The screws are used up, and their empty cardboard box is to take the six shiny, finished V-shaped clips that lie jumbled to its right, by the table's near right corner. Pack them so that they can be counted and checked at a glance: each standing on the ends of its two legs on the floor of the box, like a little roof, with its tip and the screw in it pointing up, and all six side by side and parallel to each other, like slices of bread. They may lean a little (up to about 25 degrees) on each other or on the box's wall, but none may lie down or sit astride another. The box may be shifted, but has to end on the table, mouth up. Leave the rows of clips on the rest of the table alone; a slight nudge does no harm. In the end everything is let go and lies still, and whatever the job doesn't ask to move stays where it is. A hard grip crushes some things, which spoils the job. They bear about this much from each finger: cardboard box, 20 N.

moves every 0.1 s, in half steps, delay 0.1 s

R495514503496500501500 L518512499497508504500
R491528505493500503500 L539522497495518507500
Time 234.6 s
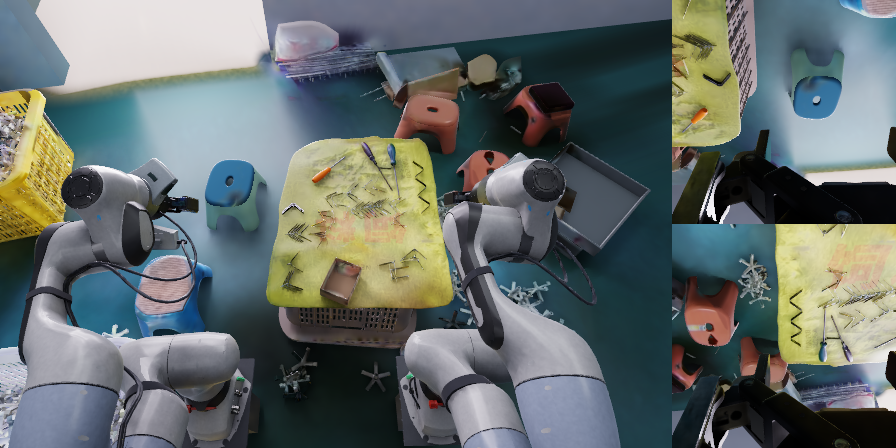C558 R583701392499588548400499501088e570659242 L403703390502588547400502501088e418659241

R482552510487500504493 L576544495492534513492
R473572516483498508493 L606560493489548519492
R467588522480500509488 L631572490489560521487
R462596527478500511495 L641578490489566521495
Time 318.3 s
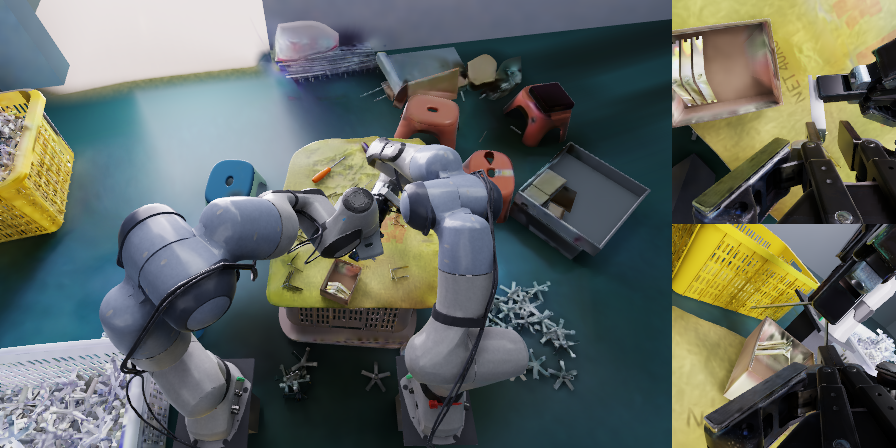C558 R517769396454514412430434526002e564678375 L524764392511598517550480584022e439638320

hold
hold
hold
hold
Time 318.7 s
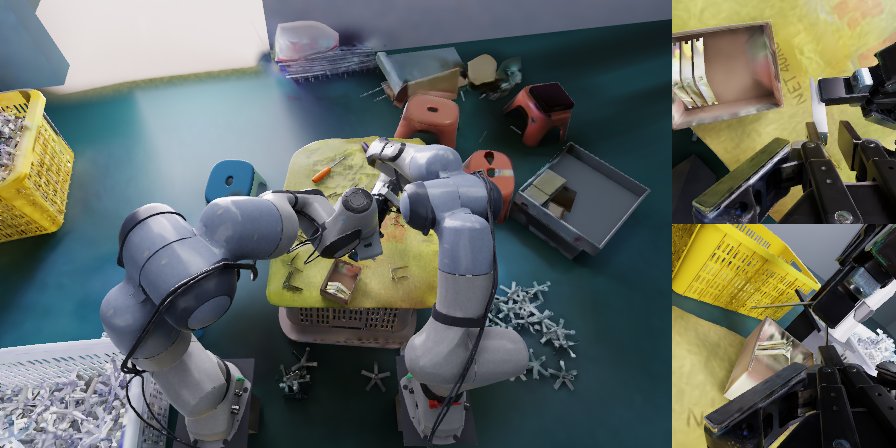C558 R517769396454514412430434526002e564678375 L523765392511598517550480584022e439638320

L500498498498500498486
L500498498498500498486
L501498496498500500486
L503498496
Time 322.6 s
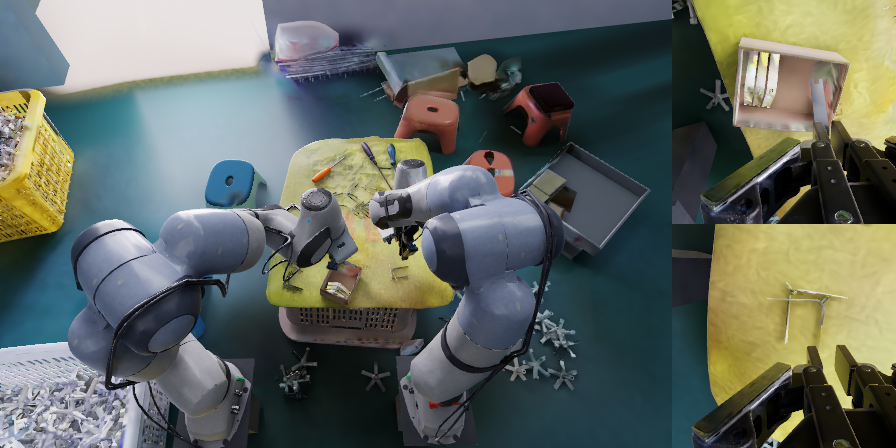C558 R556784395506596473481528594019e563638330 L505764383516598506522490597010e427634310

R508540501509514493500 L476488484501490496500
R509524511505508495500 L482490487501492496500
R506512517503508496500 L488490488501494496500
R506508517503506496500 L489490490500494498500
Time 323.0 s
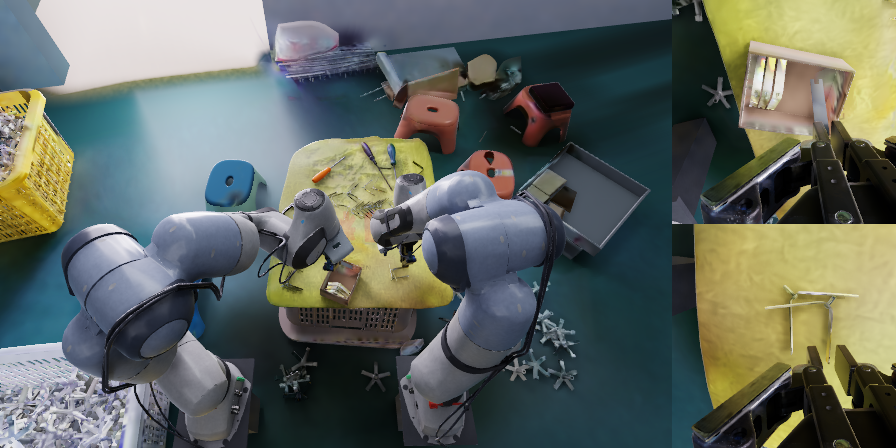C558 R557789393507597477488523596019e563638329 L503764382517598506518491598010e425634308

R504506517503506496500 L489492490
R504506517503506496500 L489492490
R504506515503506496500 L489492492
R502506512 L491492493
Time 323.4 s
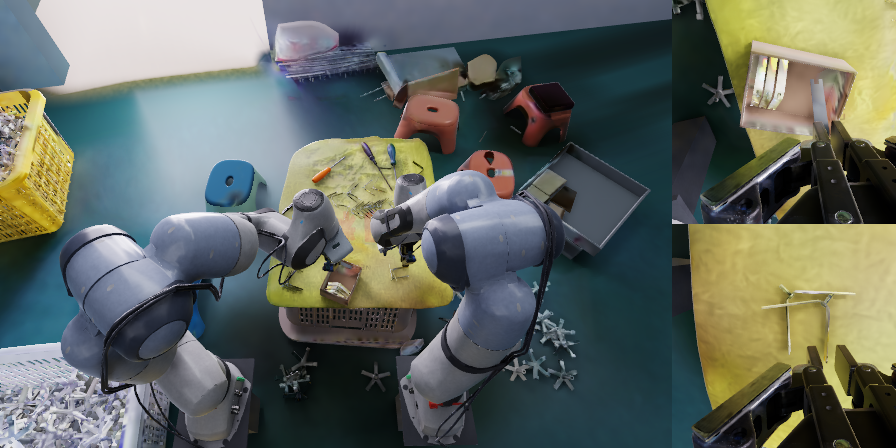C558 R557789393507597478490522597019e562638329 L502763382518598506517491598010e425633308

R503504510 L494494497
R501502506
hold
L502502502
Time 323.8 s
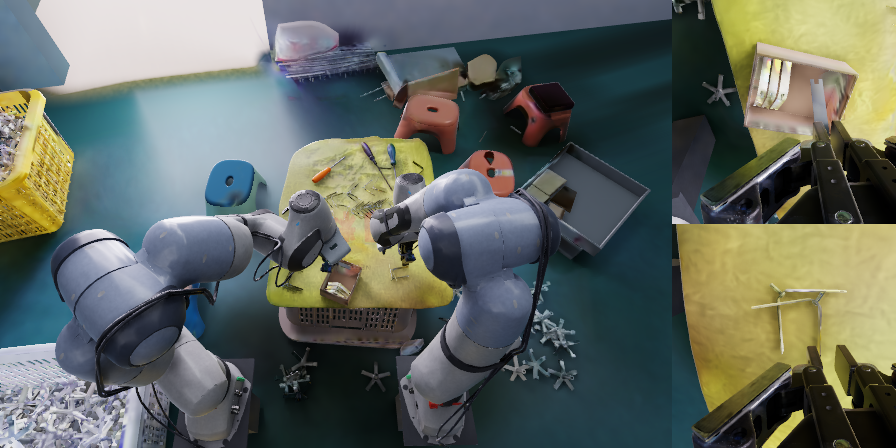C558 R558790395508597479491522597019e561638331 L501762381518598506516491598010e423633306

L504504503
L504504503
L504504503
L504504503
L504504503
L504504503
L504504503
L504504503
R500500498 L504504503
R500502500 L504504503
R500506500498498502500 L504504503
R500508500 L504504503
R500508500 L504502503
R500508500 L503500505
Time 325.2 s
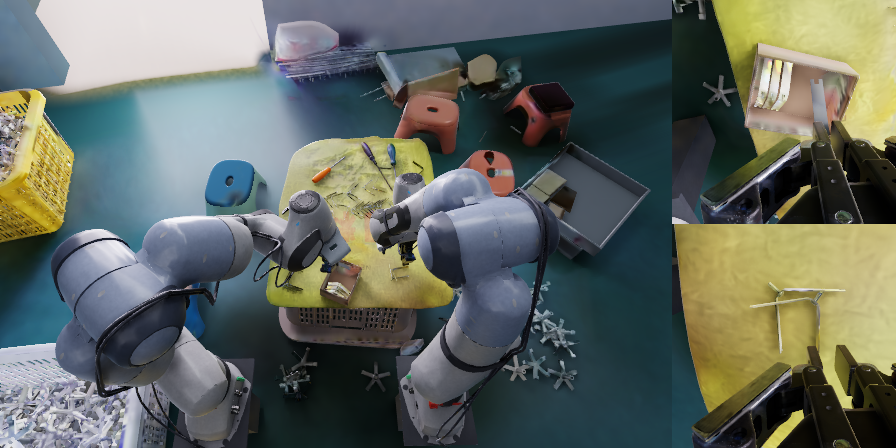C558 R558790395508597479491522597019e561638331 L501762381518598506516491598010e423633306

R500512500 L503500505
R500516498 L504498503
R500520498
R500522498
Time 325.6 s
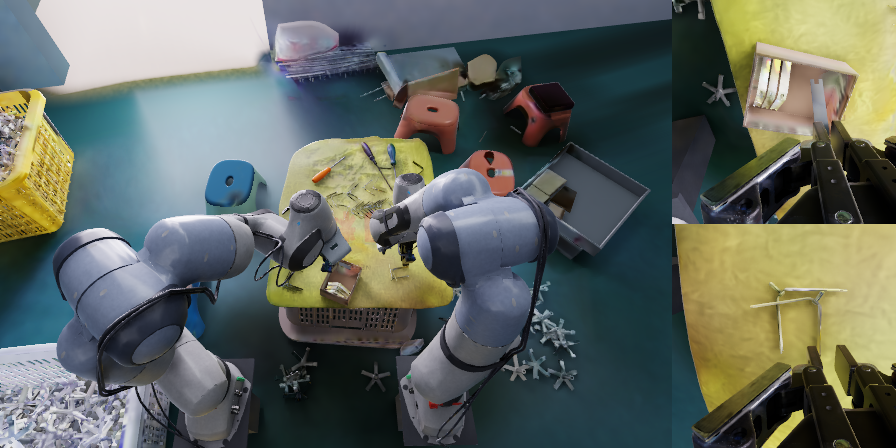C558 R558791395508597478491523597019e561639331 L501762381518598506516491598010e423633306

R500522500
R498524502
R496522499
R496522499
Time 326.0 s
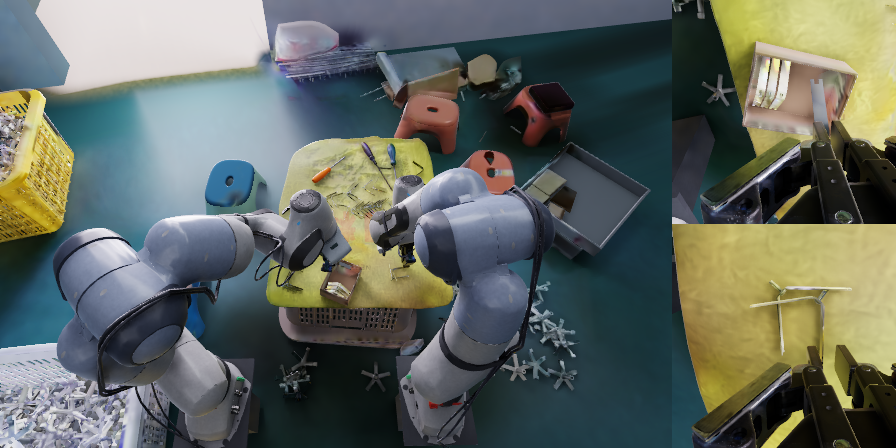C558 R559793394509597478491523597019e560639333 L501762381518598506516491598010e423633306

R494520497
R495518495
R493516495
R493514495501500506500
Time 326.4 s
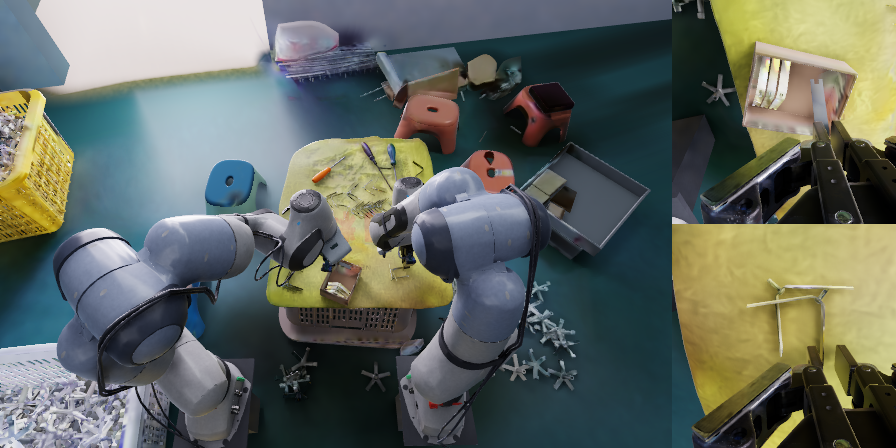C558 R559794394510597478491523597019e559640334 L501762381518598506516491598010e423633306

R490512497501500506500
R490510497501500506500
R491510495499500506500
R491510495499500506500
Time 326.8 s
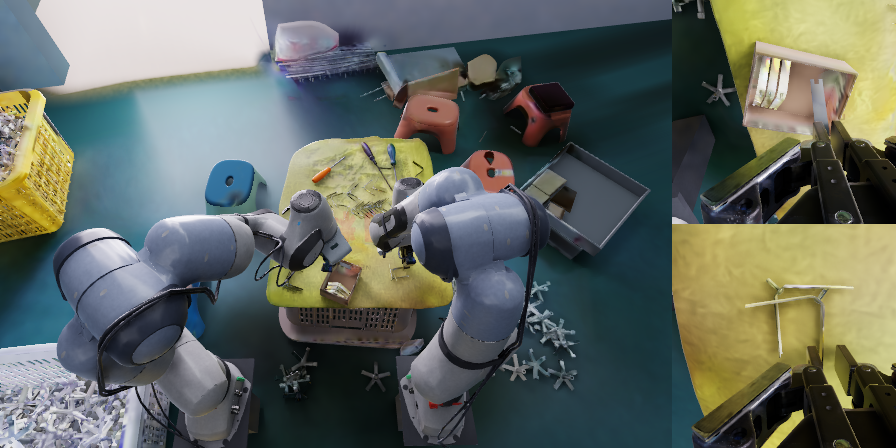C558 R559795394510597478491523597019e559640334 L501762381518598506516491598010e423633306

R493508495
R496506497
hold
hold
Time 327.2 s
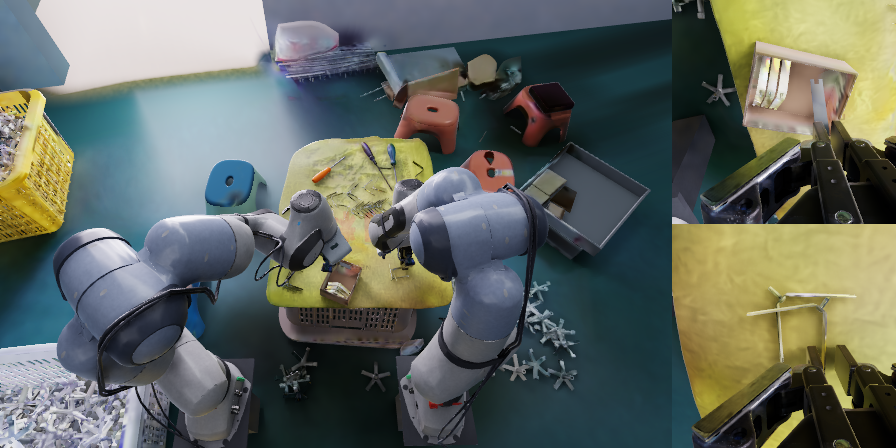C558 R558796393508597478491523597019e559640335 L501762381518598506516491598010e423633306

hold
hold
hold
R500498500500500500481
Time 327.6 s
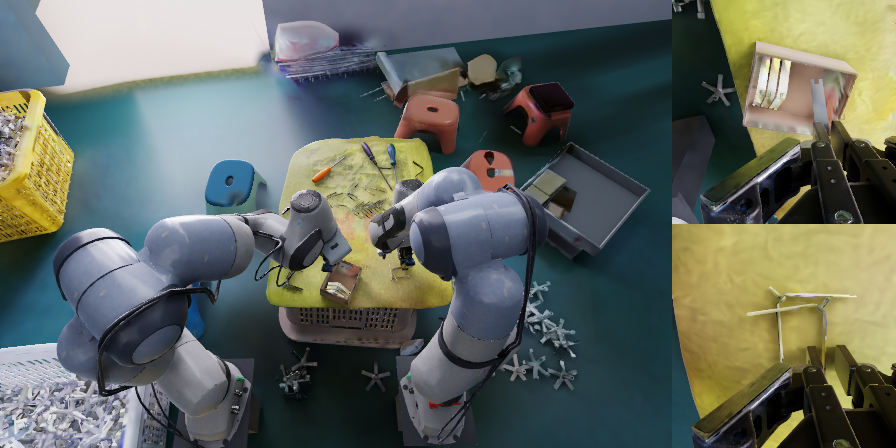C558 R558796393508597477491523597019e559640335 L501762381518598506516491598010e423633306

R500498502500500500481
R500498500500500500482
hold
hold
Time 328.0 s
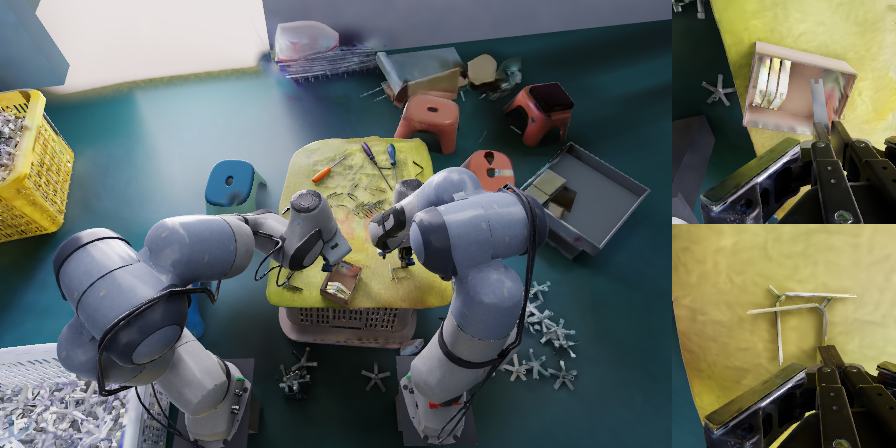C558 R558796393507597478491523597003e559640335 L501762381518598506516491598010e423633306

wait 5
R500490500
R500482500
R500470500
R500458500
R502438498
R504422499
R507404497490484511498 L502502500497510504500
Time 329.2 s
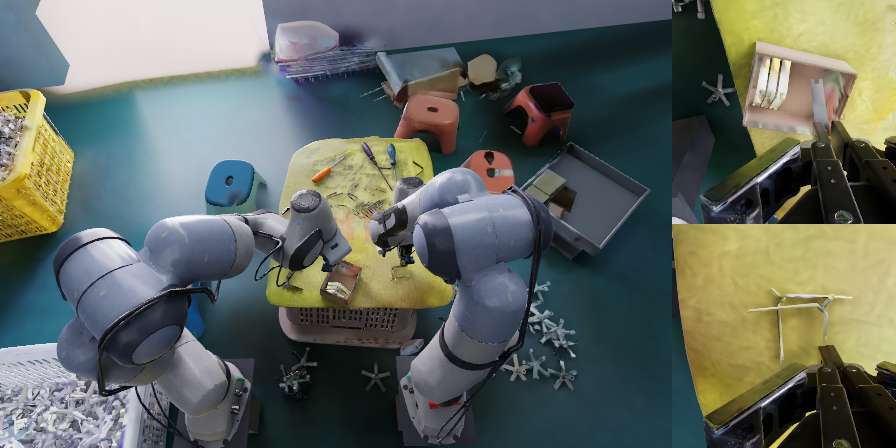C558 R557793394506597478490523597002e561639332 L501762381518598506516491598010e423633306

R508390497481472524498 L504506501495520509500
R500392512472450544498 L508508503488536514500
R490400531463436561498 L513512506481550522500
R476428553463428576498 L518514513477558523500
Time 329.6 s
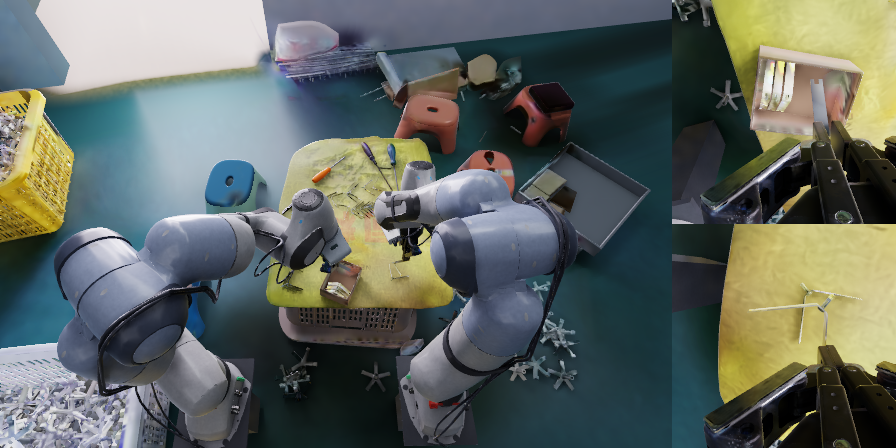C558 R556779393497595468470529591002e565637327 L501763380516599503525494597010e424633307

R468456570464424582498 L520518519475562523500
R462486584468424586498 L519524523473562522500
R461508591472426587498 L517526525471562520500
R456518595475430591498 L517524525469562518500
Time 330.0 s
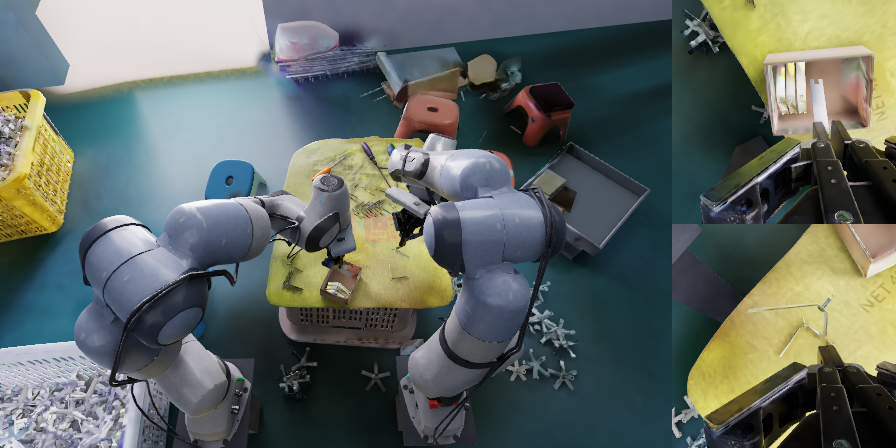C558 R552768400472582450428517567002e565642337 L504764379505599488551508586010e430635314

R454516595478434596498 L515524524467562516500
R453510592483442603498 L515524524466562513500
R455502591485448607498 L515526522464560513500
R457500575488460601498 L513534522466552509500
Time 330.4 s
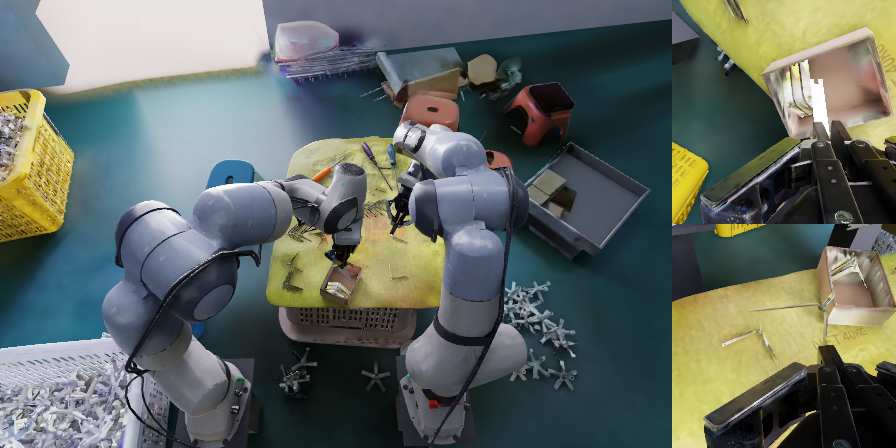C558 R544768411456558432411478539002e565659361 L506766380493596474572523565010e439639324

R461502561487468593498 L513542520471544508500
R464508527484480572498 L508544517479530505500
R466512499480488554498 L504542513485520504500
R475510490484492530498 L499528510492514503500
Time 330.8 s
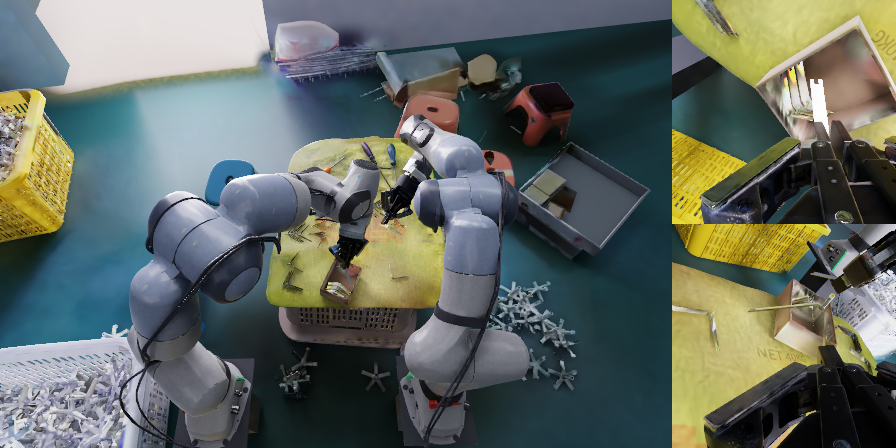C558 R539768418444530423426440530002e572679376 L508772381485592465582532548010e446645332

R483504492488494514498 L497512508493510503500
R492496497493494505498 L495500507496508501500
R496490499496496499498 L495496507496508501500
R498492500496496499498 L495496507496508501500
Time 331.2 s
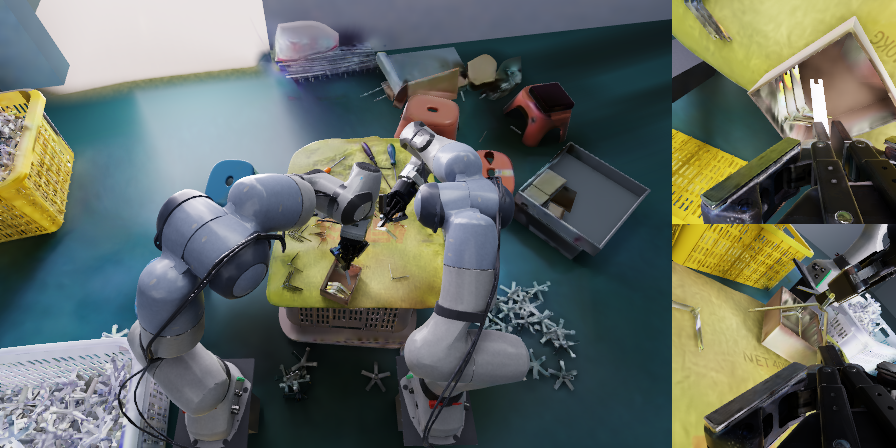C558 R537770417443521421432433531002e574686378 L508775381484592463582533546010e448647335

R498494498494496497498 L495496507496508501500
R498498498494498497498 L495498505498506502500
R498504498494498497498 L497502504
R498506498 L500504502
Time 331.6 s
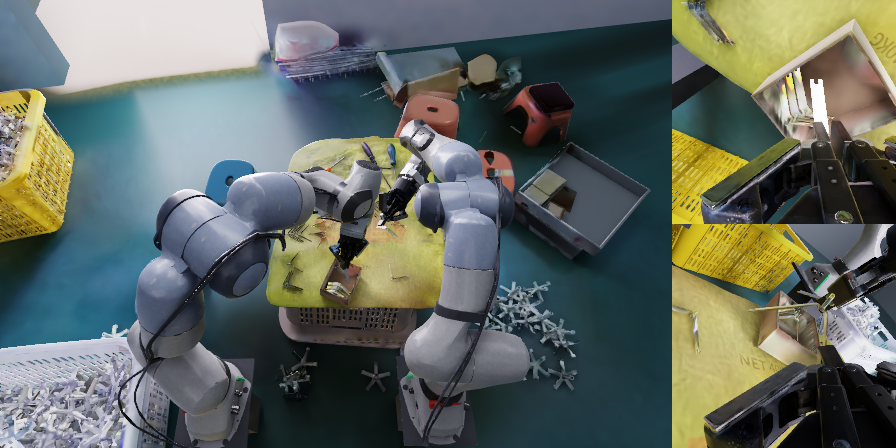C558 R537768417444520420432433530002e574686379 L507774382483591463583533544010e448647335

R498508500 L502506500
R498506500
hold
hold
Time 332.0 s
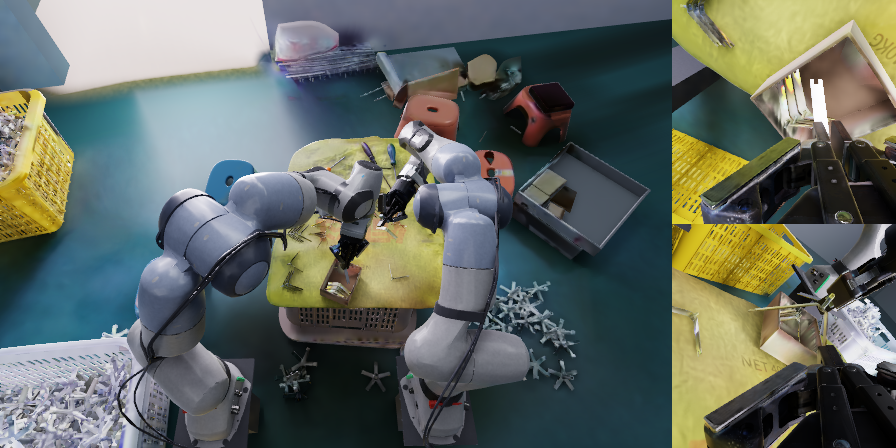C558 R536769416444519419432434531002e574687379 L508775382482591463584534543010e449648336

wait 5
L495496503
L493496507498500500500
L493500505
L495506505
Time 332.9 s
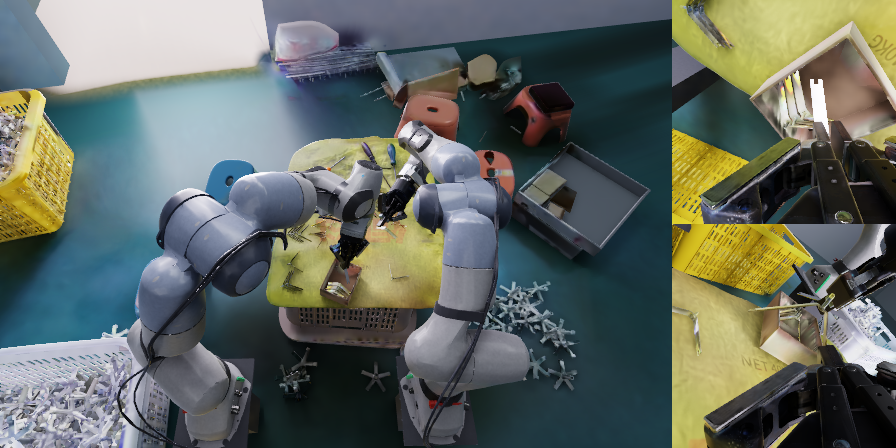C558 R536769417444520419431434531002e573688379 L507774383482591462584534543010e449648336

L499518504
L502530502
L504540503
L507548505
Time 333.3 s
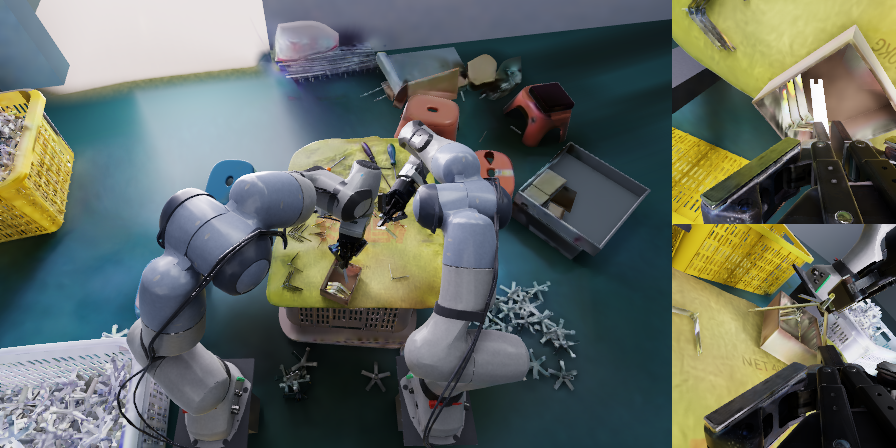C558 R536769417444520419431435532002e573688379 L506776383482590461583535543010e449649337

L509550507502496500500
L509548507504490501500
L507542505508462513500
L507536505515434524500
